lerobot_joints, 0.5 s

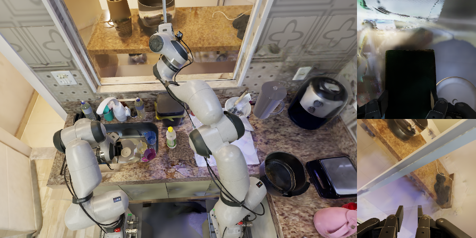R joints 34 31 -16 -61 -35 129 -5, 828 -78 739, 77 -28 -57, 30 -63 72, 27. L joints 17 55 0 -126 6 192 4, 513 434 27, 21 3 -98, 10 -100 -1, 65. Camera -153 -37 1456, 54 -2 -84, -6 -100 -1
{"right_j1.pos": 33.6, "right_j2.pos": 30.7, "right_j3.pos": -15.8, "right_j4.pos": -60.6, "right_j5.pos": -35.1, "right_j6.pos": 129.5, "right_j7.pos": -5.2, "right_grip.pos": 30, "left_j1.pos": 16.5, "left_j2.pos": 54.6, "left_j3.pos": -0.1, "left_j4.pos": -125.7, "left_j5.pos": 6.5, "left_j6.pos": 192.0, "left_j7.pos": 3.7, "left_grip.pos": 73}

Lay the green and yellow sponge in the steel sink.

{"right_j1.pos": 33.6, "right_j2.pos": 31.3, "right_j3.pos": -15.7, "right_j4.pos": -59.5, "right_j5.pos": -35.4, "right_j6.pos": 131.0, "right_j7.pos": -5.6, "right_grip.pos": 29, "left_j1.pos": 17.5, "left_j2.pos": 55.9, "left_j3.pos": -0.9, "left_j4.pos": -124.0, "left_j5.pos": 7.4, "left_j6.pos": 191.6, "left_j7.pos": 3.4, "left_grip.pos": 28}
